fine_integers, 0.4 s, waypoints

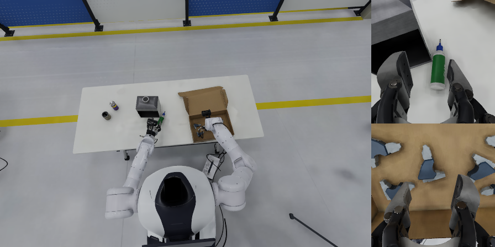R 475 -252 56, 27 1 -96, 6 -100 1, 59. L 530 132 132, 92 -27 -29, -33 -92 -19, 50. Camera 2 -45 1335, 38 -3 -93, -8 -100 -1
47548,-25173,5603,-31078,-898,-4325,5920,53006,13229,13237,24039,-5961,18393,4982

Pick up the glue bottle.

47539,-25178,5598,-31074,-871,-4324,5946,56448,11802,9379,28375,-7955,12871,5468
